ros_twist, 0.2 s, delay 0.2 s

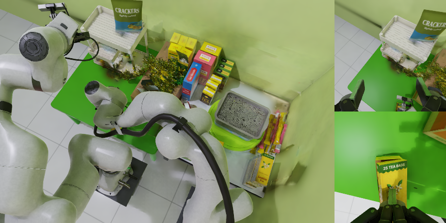R 229 382 61, 5 -6 -100, 37 -93 8, 0. L 317 509 543, 58 40 -71, 57 -82 1, 91. Camera -68 -78 1239, 35 17 -92, 43 -90 0

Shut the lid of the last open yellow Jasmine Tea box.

right_twist: {linear: {x: -0.006, y: 0.011, z: -0.026}, angular: {x: 0.05, y: 0.02, z: 0.00}}
right_gripper: {position: 0.000}
left_twist: {linear: {x: 0.000, y: 0.000, z: 0.000}, angular: {x: 0.00, y: 0.00, z: 0.00}}
left_gripper: {position: 0.091}
